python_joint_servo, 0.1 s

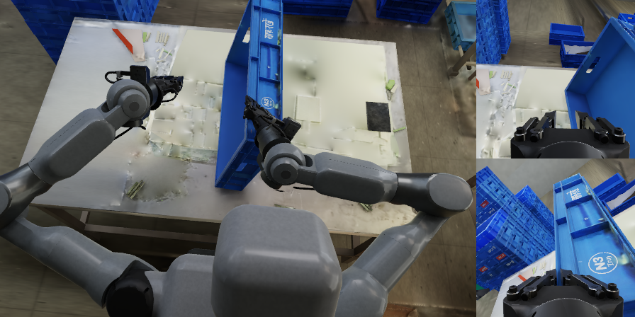R joints 36 48 -58 123 137 24 63, 563 21 406, 85 34 -40, 4 -79 -61, 9. L joints 124 26 -107 -106 -136 35 -46, 616 239 405, 76 -16 -62, -9 -98 15, 31. Camera -34 6 1282, 42 3 -91, 9 -100 1
right.servo_j([0.636, 0.841, -1.013, 2.149, 2.392, 0.416, 1.104])
right.gripper.move(0.009)
left.servo_j([2.163, 0.456, -1.871, -1.847, -2.378, 0.609, -0.806])
left.gripper.move(0.031)

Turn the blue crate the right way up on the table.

right.servo_j([0.607, 0.707, -1.002, 2.190, 2.411, 0.379, 1.026])
right.gripper.move(0.000)
left.servo_j([2.188, 0.352, -1.853, -1.945, -2.255, 0.596, -0.733])
left.gripper.move(0.041)
